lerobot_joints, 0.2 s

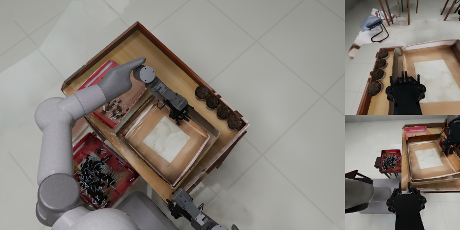R joints 78 61 -102 -128 57 22 24, 247 18 141, -5 78 -63, 100 6 -1, 23. L joints -63 50 72 -64 -37 -2 -67, 505 200 110, 14 -76 -64, -99 -9 -11, 3. Camera 173 -54 1351, 23 23 -95, 71 -70 0
{"right_j1.pos": 77.9, "right_j2.pos": 60.6, "right_j3.pos": -102.1, "right_j4.pos": -128.1, "right_j5.pos": 57.0, "right_j6.pos": 21.6, "right_j7.pos": 23.7, "right_grip.pos": 33, "left_j1.pos": -63.0, "left_j2.pos": 50.4, "left_j3.pos": 72.0, "left_j4.pos": -64.3, "left_j5.pos": -36.6, "left_j6.pos": -2.5, "left_j7.pos": -67.2, "left_grip.pos": 4}

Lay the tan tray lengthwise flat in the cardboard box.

{"right_j1.pos": 77.9, "right_j2.pos": 60.6, "right_j3.pos": -102.1, "right_j4.pos": -128.1, "right_j5.pos": 57.0, "right_j6.pos": 21.6, "right_j7.pos": 23.7, "right_grip.pos": 35, "left_j1.pos": -61.4, "left_j2.pos": 49.8, "left_j3.pos": 72.3, "left_j4.pos": -63.1, "left_j5.pos": -36.6, "left_j6.pos": -3.8, "left_j7.pos": -66.2, "left_grip.pos": 0}
